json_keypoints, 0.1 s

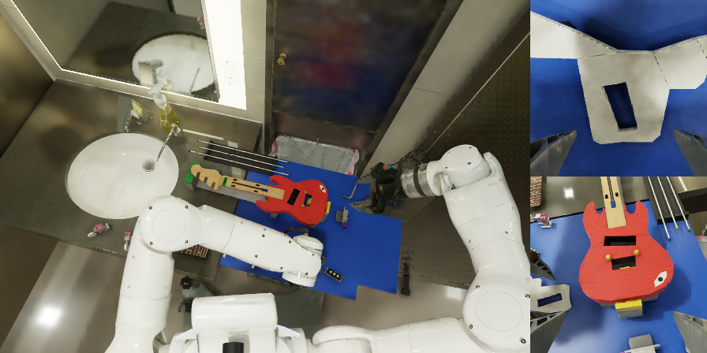R 407 -310 231, 17 62 -77, 91 -39 -12, 69. L 297 -166 35, 30 -9 -95, 28 96 0, 74. Camera 40 -39 1083, 44 -2 -90, -2 -100 1
{"right": {"points": [386.5, -384.7, 323.3, 366.0, -292.8, 236.5, 447.7, -328.0, 226.1]}, "left": {"points": [261.0, -155.5, 148.6, 310.5, -120.8, 34.9, 284.2, -210.7, 34.6]}}

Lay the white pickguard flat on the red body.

{"right": {"points": [386.5, -384.6, 323.2, 366.0, -292.7, 236.5, 447.7, -327.9, 226.1]}, "left": {"points": [262.7, -156.7, 139.2, 313.3, -121.6, 25.9, 286.7, -212.4, 25.4]}}
